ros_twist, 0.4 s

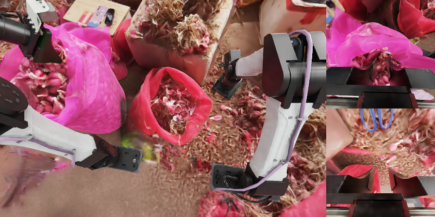R 362 -172 146, 13 -8 -99, -50 -87 1, 44. L 290 432 483, 35 -31 -88, -68 -74 0, 31. Camera 59 4 871, 26 13 -96, 17 -98 -8

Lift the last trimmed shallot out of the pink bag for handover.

right_twist: {linear: {x: 0.000, y: 0.000, z: 0.000}, angular: {x: 0.00, y: 0.00, z: 0.00}}
right_gripper: {position: 0.044}
left_twist: {linear: {x: 0.000, y: -0.002, z: -0.001}, angular: {x: 0.01, y: -0.01, z: -0.01}}
left_gripper: {position: 0.022}
